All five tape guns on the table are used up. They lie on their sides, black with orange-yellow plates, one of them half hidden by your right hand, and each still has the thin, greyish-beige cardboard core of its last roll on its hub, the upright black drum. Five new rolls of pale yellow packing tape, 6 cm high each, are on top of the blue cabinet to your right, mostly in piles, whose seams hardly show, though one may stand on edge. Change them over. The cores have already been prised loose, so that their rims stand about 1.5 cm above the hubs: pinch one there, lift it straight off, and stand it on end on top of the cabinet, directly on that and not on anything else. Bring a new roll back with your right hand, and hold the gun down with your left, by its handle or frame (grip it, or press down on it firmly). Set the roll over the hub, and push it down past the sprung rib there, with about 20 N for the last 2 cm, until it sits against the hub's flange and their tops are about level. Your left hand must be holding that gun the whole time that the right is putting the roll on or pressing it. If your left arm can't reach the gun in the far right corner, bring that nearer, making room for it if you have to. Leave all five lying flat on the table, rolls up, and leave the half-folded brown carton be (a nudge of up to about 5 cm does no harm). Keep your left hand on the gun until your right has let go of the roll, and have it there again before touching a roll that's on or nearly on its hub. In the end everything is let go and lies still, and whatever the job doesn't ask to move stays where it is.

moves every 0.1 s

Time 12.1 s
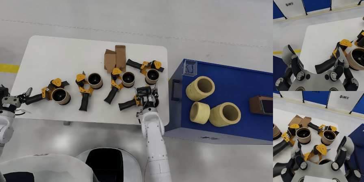C571 R527696331493520598598485510116e535666191 L359694325505519598599515492116e354663187

R487493501496499502460 L500504498498505502460
R473487502491498504460 L500508496495510505460
R472482503493498504460 L497508496496508505464
R471487504494498503460 L497508496496507505483
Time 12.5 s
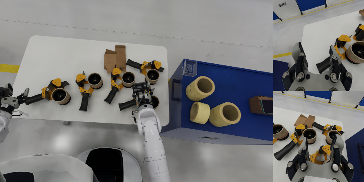C571 R519693332490530595599490513066e534667193 L359696324514524596596519481072e349661188

R466493503493498503460 L499509495495509505493
R461491504493497503465 L499509494495510505500
R461492504493497503481 L498509495495510505500
R461493504494497503493 L498510495495510506500
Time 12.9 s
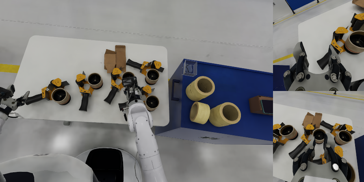C571 R504692333486540590598496518025e531669198 L360700322526532591591524466068e343657190

R461495503494497503500 L498509496495510506500
R461496503494497502500 L499508496495510505500
R461497502494497501500 L499507496496510505500
R461497502494497501500 L499508496496510506500
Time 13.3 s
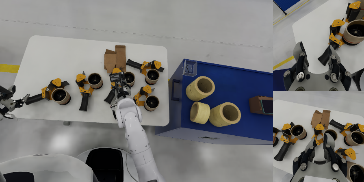C571 R489692334481549585598500521025e526672205 L360703321536540584583528451068e337653193

R461499501494497501500 L499508496495510506500
R461501500495497501500 L499507496495510505500
R461503499495497501500 L498507497495510505500
R462504498495497500500 L498507497495510506500
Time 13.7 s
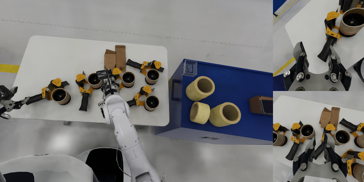C571 R474693334478555580597503525025e519674212 L360706319544549575572530438068e332650197

R462504497495497500500 L499506497496510506500
R461505496495496500500 L500505497496510505500
R462506496495496500500 L499506497495510505500
R462506496496497499500 L498505498495510506500
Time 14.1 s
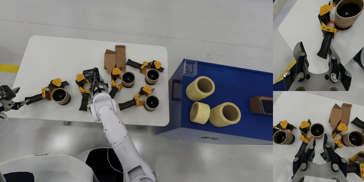C571 R459696333474561575596504529025e512675218 L360709317551557565560531426068e328647203

R463507495496497499500 L499504499495510506500
R462508494496496499500 L499504499496510505500
R464508494497496498500 L499504499496510505500
R463508494497496498500 L499504498495509505500e489486518
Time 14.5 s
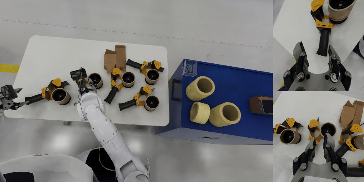C571 R445699331472565570594504534025e504675222 L360711316555565553546529416068e326644209

R463509494496497498500 L499503499495509505500e489484519
R463510494496497498500 L498504498495510506500
R463509493497496498500 L499505498496510506500
R464510493497496498500 L499503499497509505500
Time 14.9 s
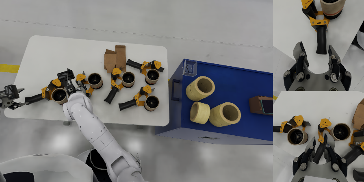C571 R430703329471570566592503538025e496673226 L360713315556572541532527409068e324640216

R465509493497497499500 L499503499496508504500e494488517
R469508494497497499500 L499502500497506503500e493486516
R477505496498498499500 L497502500498504503500
R483505498499498499500 L498501500
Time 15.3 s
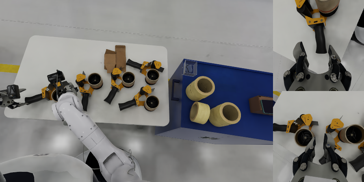C571 R419706327470572562591503541025e490672229 L360714315556576534524525406068e322637221

R485505497499498499500e497496511
R486505497e499496512 Le495490505
R489503499499499499500 Le494488505
R492503499 L498501499
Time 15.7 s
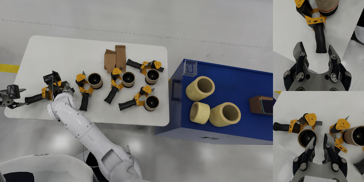C571 R415708327469574560590503543025e489670232 L360714315556576534523525406068e321635222

R492502499499499500500
R492502499
R492502499e500497509
R491502498500499499500e501497511 Le495489505
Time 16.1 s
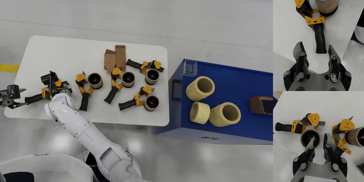C571 R411709326469574559590503543025e488670234 L360714315556576534524524406068e321634222

R496501500 Le495488505
L498500499
hold
hold
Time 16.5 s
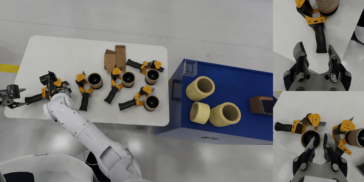C571 R411709326469574559590502544025e488669235 L360714315556576534523524406068e320632223

hold
hold
hold
hold
